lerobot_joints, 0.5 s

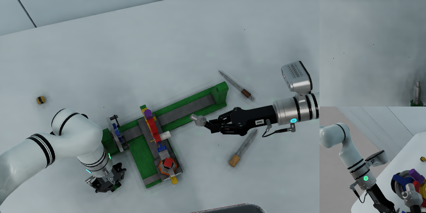R joints 25 97 -107 -22 -50 -95 91, 275 -124 184, 10 97 -21, 66 -22 -72, 13. L joints -59 -94 157 68 91 62 -253, 223 139 37, -25 -7 -96, 39 -92 -4, 15. Camera 112 49 1063, 26 -7 -96, -26 -97 0
{"right_j1.pos": 25.2, "right_j2.pos": 96.9, "right_j3.pos": -106.9, "right_j4.pos": -21.6, "right_j5.pos": -49.6, "right_j6.pos": -95.5, "right_j7.pos": 91.1, "right_grip.pos": 22, "left_j1.pos": -58.5, "left_j2.pos": -93.9, "left_j3.pos": 157.0, "left_j4.pos": 67.6, "left_j5.pos": 90.7, "left_j6.pos": 62.2, "left_j7.pos": -252.6, "left_grip.pos": 24}

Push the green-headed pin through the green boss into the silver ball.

{"right_j1.pos": 24.4, "right_j2.pos": 96.4, "right_j3.pos": -106.9, "right_j4.pos": -29.4, "right_j5.pos": -52.4, "right_j6.pos": -88.2, "right_j7.pos": 82.7, "right_grip.pos": 0, "left_j1.pos": -58.1, "left_j2.pos": -86.0, "left_j3.pos": 151.3, "left_j4.pos": 81.8, "left_j5.pos": 88.2, "left_j6.pos": 60.2, "left_j7.pos": -256.6, "left_grip.pos": 0}
